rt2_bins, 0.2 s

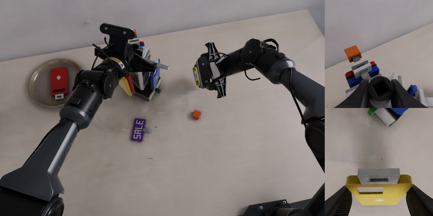R 464 -189 108, 33 40 -86, 93 2 37, 60. L 527 1 213, 71 -43 -55, -52 -85 0, 24. Camera 116 11 764, 37 -8 -92, -21 -98 0

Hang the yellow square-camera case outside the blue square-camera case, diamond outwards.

0 120 135 130 151 138 114 206 128 128 128 128 128 128 255
